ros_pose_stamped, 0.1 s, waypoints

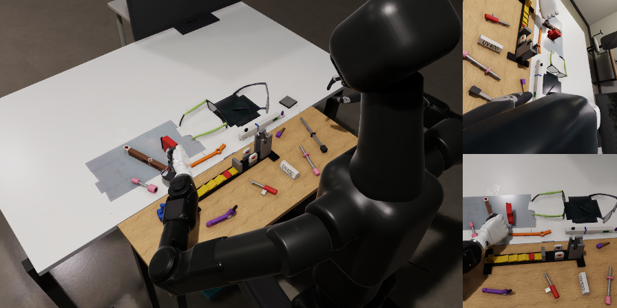R 392 -286 207, 46 70 -55, 70 10 71, 21, tips -31 87 169, -32 132 176, -33 99 117, -52 101 114, -69 103 109. L 569 199 32, 80 31 -51, 38 -92 4, 30, tips -7 86 173, -7 137 185, 6 98 122, 25 101 123, 44 103 122. Camera -267 552 1054, 55 -39 -74, -58 -81 0
right_pose: {position: {x: 0.3922, y: -0.2862, z: 0.2065}, orientation: {x: 0.474, y: 0.740, z: 0.477, w: 0.005}}
right_gripper: {position: 0.0206}
right_thumb: {thumb_x: -0.0306, thumb_y: 0.0869, thumb_z: 0.1694}
right_index: {index_x: -0.0322, index_y: 0.1321, index_z: 0.1760}
right_middle: {middle_x: -0.0326, middle_y: 0.0986, middle_z: 0.1171}
right_ring: {ring_x: -0.0515, ring_y: 0.1006, ring_z: 0.1136}
right_little: {little_x: -0.0694, little_y: 0.1029, little_z: 0.1086}
left_pose: {position: {x: 0.5689, y: 0.1994, z: 0.0318}, orientation: {x: -0.850, y: -0.180, z: -0.489, w: 0.077}}
left_gripper: {position: 0.0298}
left_thumb: {thumb_x: -0.0073, thumb_y: 0.0861, thumb_z: 0.1733}
left_index: {index_x: -0.0066, index_y: 0.1367, index_z: 0.1847}
left_middle: {middle_x: 0.0062, middle_y: 0.0981, middle_z: 0.1223}
left_ring: {ring_x: 0.0255, ring_y: 0.1005, ring_z: 0.1233}
left_little: {little_x: 0.0439, little_y: 0.1029, little_z: 0.1221}

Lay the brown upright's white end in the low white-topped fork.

right_pose: {position: {x: 0.3775, y: -0.3058, z: 0.2013}, orientation: {x: 0.494, y: 0.712, z: 0.498, w: -0.021}}
right_gripper: {position: 0.0266}
right_thumb: {thumb_x: -0.0305, thumb_y: 0.0875, thumb_z: 0.1692}
right_index: {index_x: -0.0321, index_y: 0.1316, index_z: 0.1758}
left_pose: {position: {x: 0.5692, y: 0.1971, z: 0.0282}, orientation: {x: -0.850, y: -0.174, z: -0.491, w: 0.081}}
left_gripper: {position: 0.0360}
left_thumb: {thumb_x: -0.0072, thumb_y: 0.0864, thumb_z: 0.1733}
